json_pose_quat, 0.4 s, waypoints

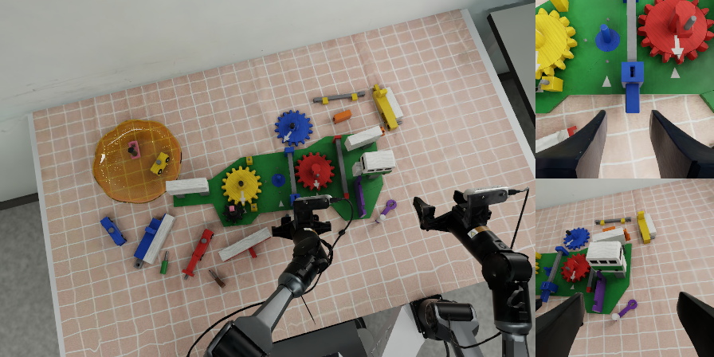R 253 -318 258, 73 2 -69, -10 -99 -13, 90. L 324 -29 74, 49 -6 -87, -18 -98 -3, 41. Camera 167 97 1180, 25 -7 -97, -27 -96 0
{"right": {"position": [0.253, -0.318, 0.258], "rotation": [0.043, -0.916, 0.071, -0.393], "gripper": 0.090}, "left": {"position": [0.324, -0.029, 0.074], "rotation": [0.009, 0.963, -0.090, 0.254], "gripper": 0.041}}

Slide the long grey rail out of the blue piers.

{"right": {"position": [0.253, -0.317, 0.258], "rotation": [0.045, -0.916, 0.072, -0.392]}, "left": {"position": [0.327, -0.035, 0.081], "rotation": [0.022, 0.962, -0.086, 0.259], "gripper": 0.042}}
